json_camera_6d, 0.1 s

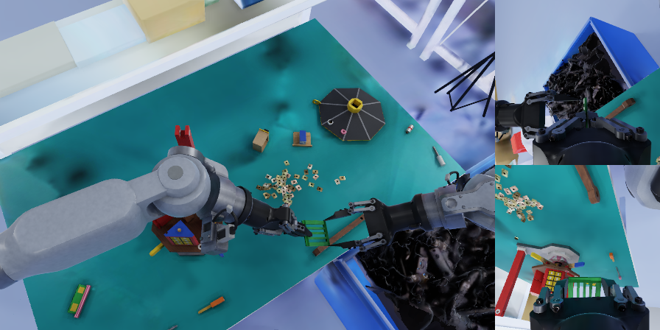R 173 140 725, -81 30 50, 15 94 -31, 51. L 122 138 694, 77 37 53, -64 33 70, 3. Camera 906, 0 -45 -89
{"right": {"position": [0.173, 0.140, 0.725], "rotation": [0.562, 0.177, 0.808, 0.151, 0.939, -0.310], "gripper": 0.051}, "left": {"position": [0.122, 0.138, 0.694], "rotation": [-0.084, 0.872, -0.483, -0.635, 0.327, 0.700], "gripper": 0.003}}

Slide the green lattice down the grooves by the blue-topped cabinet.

{"right": {"position": [0.173, 0.140, 0.725], "rotation": [0.562, 0.177, 0.808, 0.151, 0.939, -0.310], "gripper": 0.016}, "left": {"position": [0.122, 0.138, 0.694], "rotation": [-0.084, 0.871, -0.483, -0.634, 0.328, 0.700], "gripper": 0.000}}
